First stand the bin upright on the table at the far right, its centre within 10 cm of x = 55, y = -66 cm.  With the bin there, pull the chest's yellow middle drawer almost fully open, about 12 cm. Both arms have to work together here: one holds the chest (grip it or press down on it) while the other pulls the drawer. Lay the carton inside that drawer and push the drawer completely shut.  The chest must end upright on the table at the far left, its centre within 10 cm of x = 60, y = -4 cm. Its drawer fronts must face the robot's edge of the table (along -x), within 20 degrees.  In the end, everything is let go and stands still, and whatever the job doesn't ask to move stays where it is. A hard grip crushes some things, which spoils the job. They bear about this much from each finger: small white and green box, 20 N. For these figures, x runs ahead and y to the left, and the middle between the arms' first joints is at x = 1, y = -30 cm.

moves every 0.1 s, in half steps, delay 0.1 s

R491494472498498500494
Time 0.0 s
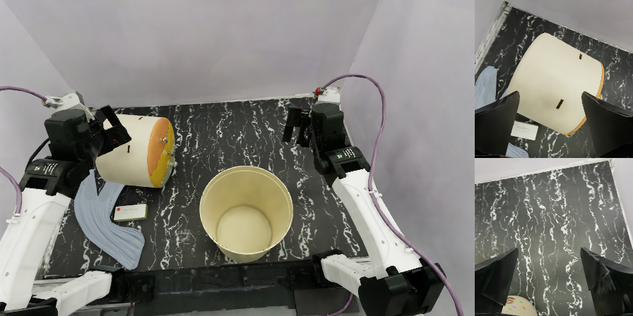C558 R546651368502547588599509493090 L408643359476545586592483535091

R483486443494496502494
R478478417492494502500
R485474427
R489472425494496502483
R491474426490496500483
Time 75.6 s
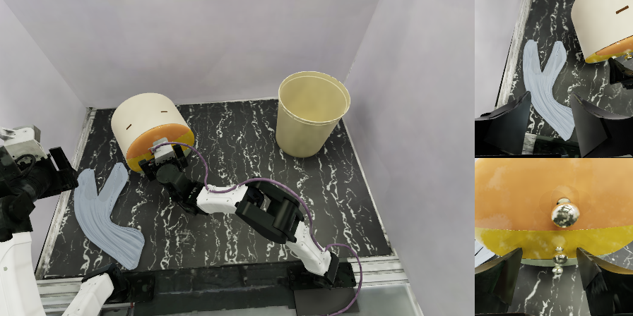C558 R430682367454510588589501546079 L387644329477558578596502527058

R481530561494558492500
R489532560492556490500
R502534546493548488500
R512534533493540486500
R528530493493530486500
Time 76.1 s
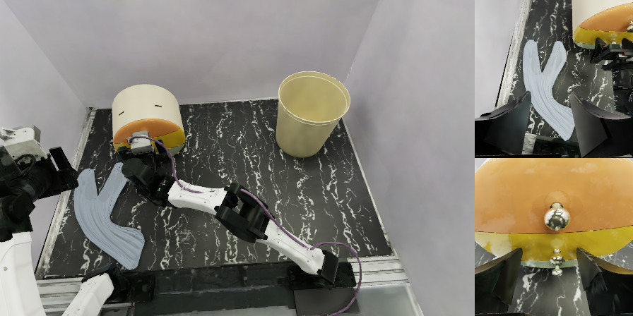C558 R420681376478508597598504522079 L387644329477558578596502527058

R536524466493522486500
R536520458493516486500
R526504451494510490500
R514466449
R514442453
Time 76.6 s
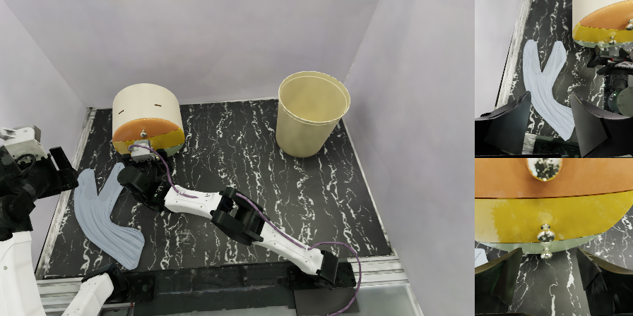C558 R423690372489514598599496512079 L387645329477558578596502527058

R516438463502504506500
R517448471502506504500
R517460477502506502500
R515470479
R515472477
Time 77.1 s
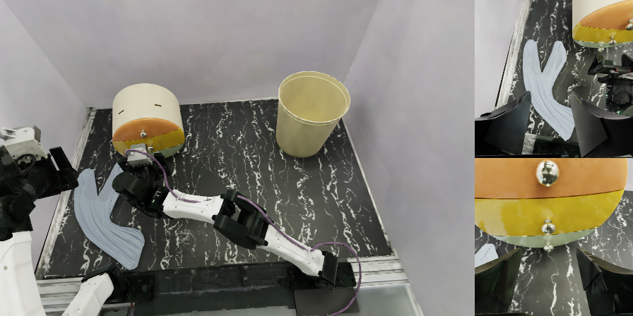C558 R424685366489513599599497511079 L387645329477558578596502527058

R513466475
R511460478
R511456484502504506500
R510460490502504506500
R512464495
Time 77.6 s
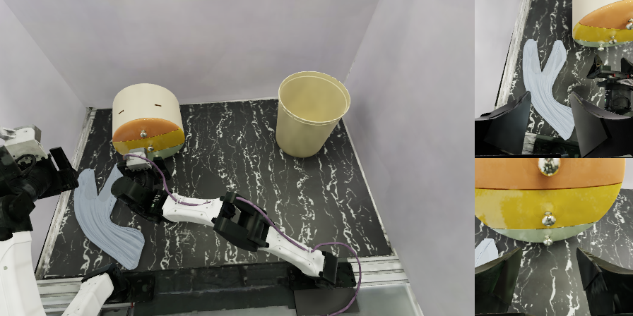C558 R424685363489513599599496511079 L387645329477559578596502527058

R512468495
R512468497
R510470496
R506478496
R504494496
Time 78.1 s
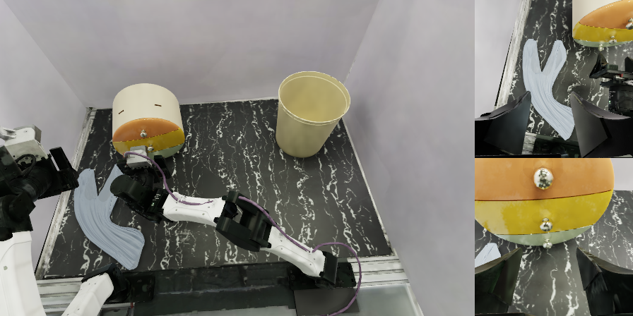C558 R425681363490511599600499510079 L387645329477559578596502527058

R502510496498500494500
R500518498496498494500
R498516500498498494500
R498512500
R496510502
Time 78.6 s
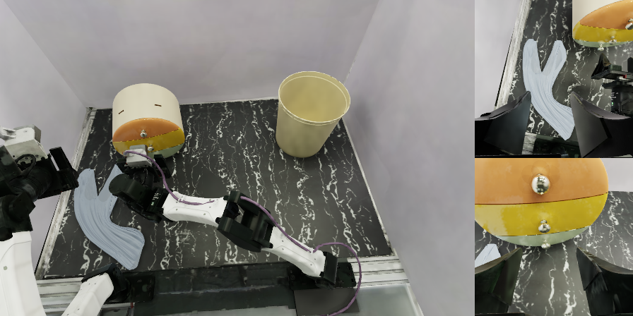C558 R426680362491512599600499509079 L387645329477559578596502527058

R496510502
R498510502
R498510502
R498508502
R496506502
R496506502
R496506502
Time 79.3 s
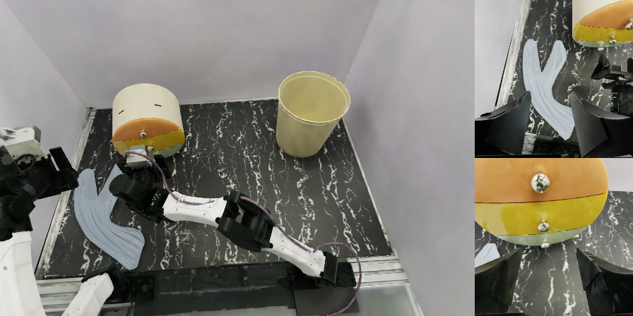C558 R426680362491512599600498509079 L387645329477558578596502527058

R496506502
R496506500
R498506500
R498506500
R500508500
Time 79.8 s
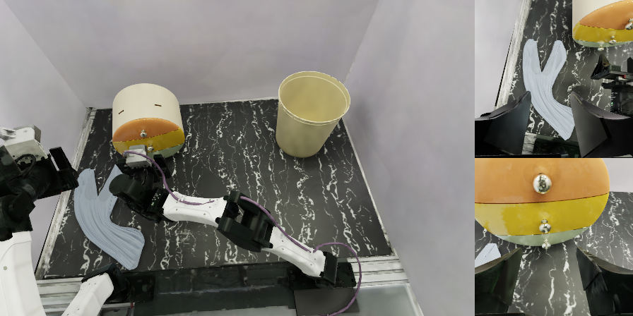C558 R426680362490512599599498510079 L387645329477558578596502527058

R500508500
R500506500
R500508500
R500508500
R500506500
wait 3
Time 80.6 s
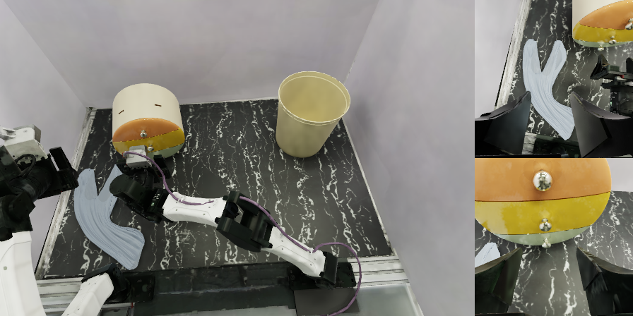C558 R425681362490512599599498510079 L387645329477558578596502527058

hold
hold
hold
hold
hold
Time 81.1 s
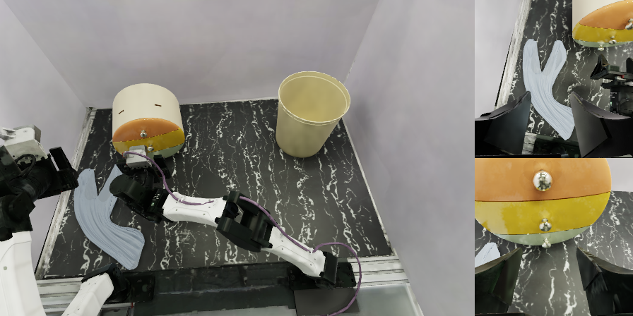C558 R425681362490512599599498510079 L387645329477558578596502527058

done
